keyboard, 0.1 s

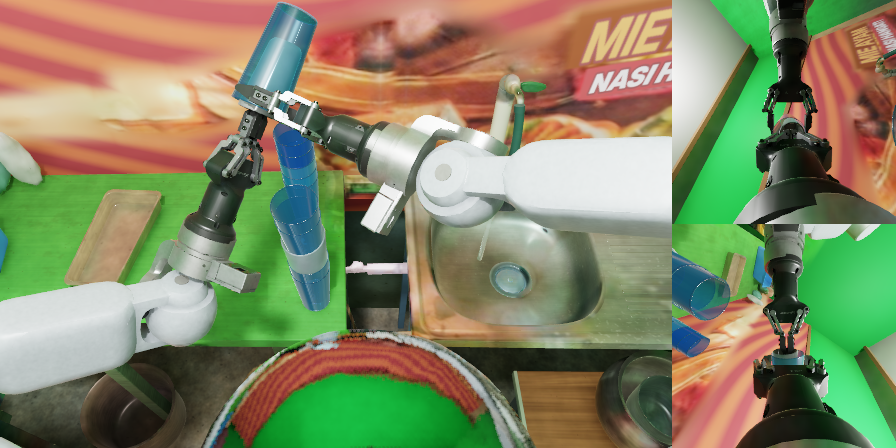R -133 452 524, -85 -1 53, -29 -83 -48, 72. L -120 452 520, 43 -57 69, 31 82 48, 5. Camera 936, -5 82 58, 100 6 0

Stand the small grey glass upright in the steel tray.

R> x17 L> x1
